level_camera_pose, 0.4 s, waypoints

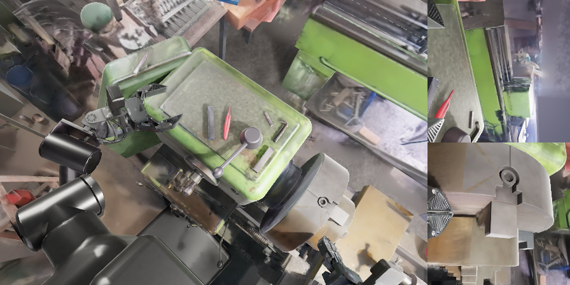R 340 771 -78, 8 79 61, 84 27 -47, 0. L -110 660 341, 85 28 45, 47 0 -88, 103. Camera 794, 0 96 30, 100 0 0
R585693230508579561584527453000 L472665335585528545547500412103

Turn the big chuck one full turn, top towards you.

R610683259493590542580530448000
